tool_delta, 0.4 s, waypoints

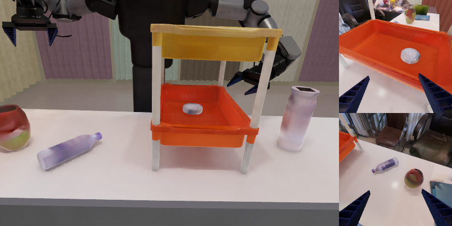R -483 81 769, 34 62 -70, -90 1 -43, 103. L 284 230 805, -84 35 -41, -46 -5 89, 98. Camera 412, 2 40 92, 100 -4 0

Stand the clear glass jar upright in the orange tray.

L493485463505494500501
